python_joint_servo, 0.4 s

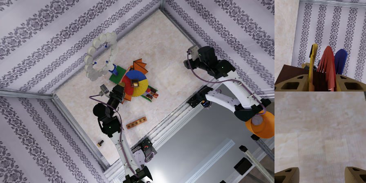R joints -6 59 54 -50 6 -1, 269 -348 181, 54 -17 -82, -14 -98 11, 48. L joints -8 87 67 6 57 -83, 388 93 312, 37 -92 -14, 14 -10 99, 26. Camera 259 98 950, 9 -6 -99, -65 -76 -1
right.servo_j([-0.111, 1.033, 0.941, -0.873, 0.104, -0.026])
right.gripper.move(0.048)
left.servo_j([-0.140, 1.519, 1.177, 0.097, 0.997, -1.452])
left.gripper.move(0.026)

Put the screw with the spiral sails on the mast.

left.servo_j([-0.190, 1.604, 1.234, 0.119, 0.967, -1.474])
left.gripper.move(0.000)
